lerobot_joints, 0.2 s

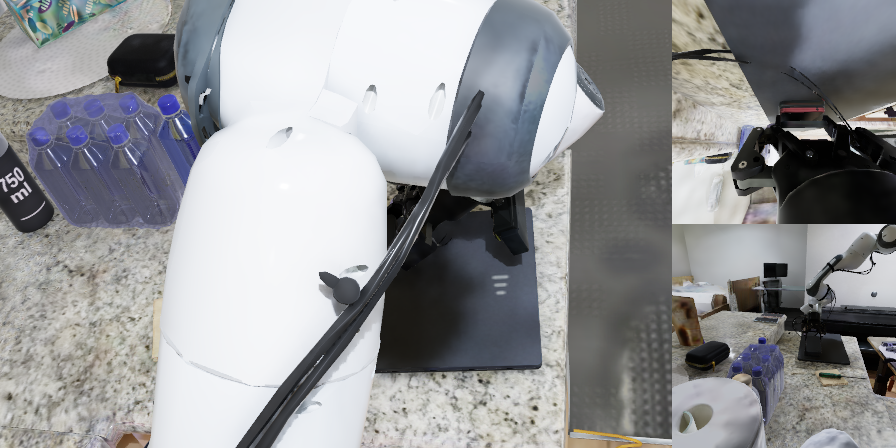R joints -37 32 18 -116 45 120 -139, 544 -21 51, 4 76 -65, -100 6 1, 75. Camera -144 -184 789, 69 21 -69, 6 -97 -24
{"j1.pos": -37.0, "j2.pos": 32.0, "j3.pos": 18.2, "j4.pos": -115.9, "j5.pos": 44.8, "j6.pos": 120.4, "j7.pos": -138.5, "grip.pos": 86}

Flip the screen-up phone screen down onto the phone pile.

{"j1.pos": -37.2, "j2.pos": 31.7, "j3.pos": 18.3, "j4.pos": -116.1, "j5.pos": 45.0, "j6.pos": 120.2, "j7.pos": -138.6, "grip.pos": 46}
